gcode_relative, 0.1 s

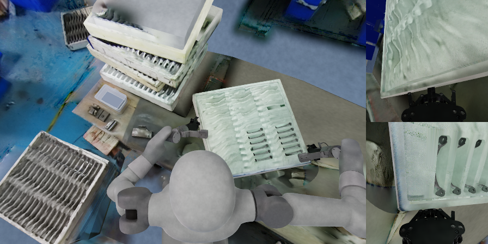R 258 -641 69, 20 10 -98, 95 25 21, 0. L 457 -36 66, 48 -62 -62, -80 -2 -60, 0. Camera 11 49 1256, 36 1 -93, -3 -100 -2

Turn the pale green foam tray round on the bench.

T1 G91 G1 X-10.6 Y4.9 Z-0.2 A0.8 B-0.8 C-2.0 S0.0
T2 G91 G1 X11.5 Y-5.8 Z0.8 A0.3 B-1.7 C-0.9 S0.0
